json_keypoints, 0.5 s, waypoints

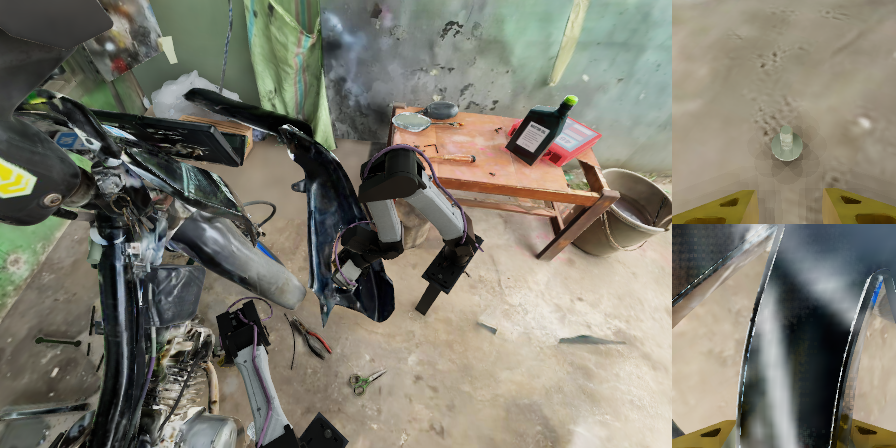R 260 -137 252, 47 32 -83, 85 11 52, 35. L 430 289 31, 46 72 -51, 84 -54 -1, 24. Camera -28 231 1151, 38 -45 -81, -76 -64 0
{"right": {"points": [203.8, -175.0, 350.8, 236.7, -140.1, 237.4, 283.0, -134.1, 265.9]}, "left": {"points": [374.9, 202.3, 92.6, 448.5, 277.2, 30.6, 411.7, 301.0, 31.2]}}

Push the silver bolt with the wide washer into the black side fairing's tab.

{"right": {"points": [203.5, -175.1, 350.3, 251.3, -138.2, 246.1, 268.2, -136.1, 256.5]}, "left": {"points": [381.0, 210.3, 85.6, 454.8, 289.8, 29.8, 417.6, 312.6, 30.3]}}
